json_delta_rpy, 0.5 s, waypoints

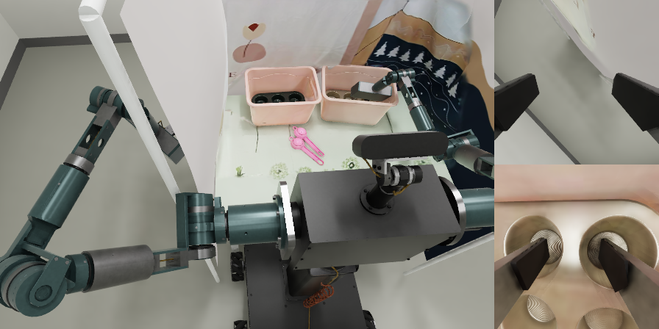R 726 -320 31, 42 5 -91, -15 -98 -13, 56. L 258 488 413, 29 0 -96, -67 -71 -21, 80. Camera -241 294 1157, 50 -4 -87, -7 -100 0

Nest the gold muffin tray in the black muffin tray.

{"right": {"position": {"x": -0.5, "y": 1.2, "z": -2.2}, "rotation": {"roll": -0.1, "pitch": -0.1, "yaw": 0.3}, "grip": 0.20}, "left": {"position": {"x": -0.6, "y": -0.2, "z": -0.7}, "rotation": {"roll": 0.0, "pitch": 0.1, "yaw": -0.1}}}
